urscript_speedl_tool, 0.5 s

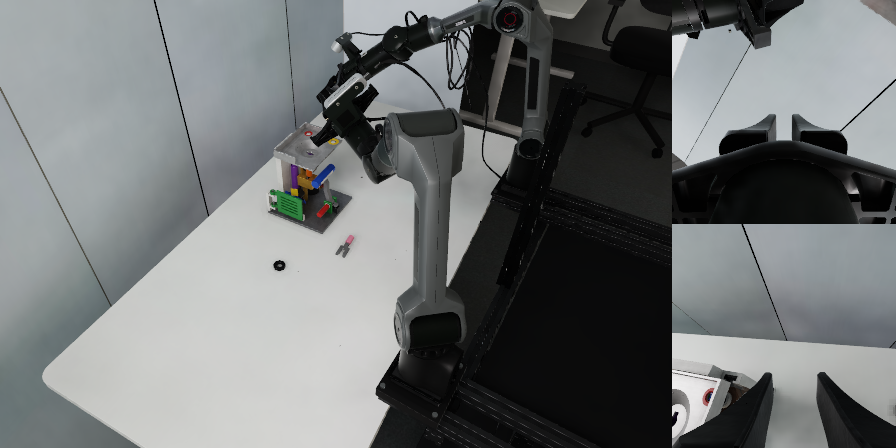R -26 627 1135, -76 64 13, 31 17 93, 34. L -16 532 955, -47 -13 87, -75 58 -31, 14. Camera 851, 0 69 73, 100 0 0

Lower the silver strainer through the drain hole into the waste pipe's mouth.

speedl(in_tool([-0.058, 0.071, 0.070, -0.44, 0.27, 0.12]), a=5) # right
rq_move(143) # right
speedl(in_tool([-0.001, 0.000, 0.000, 0.00, 0.00, 0.00]), a=5) # left
rq_move(223) # left
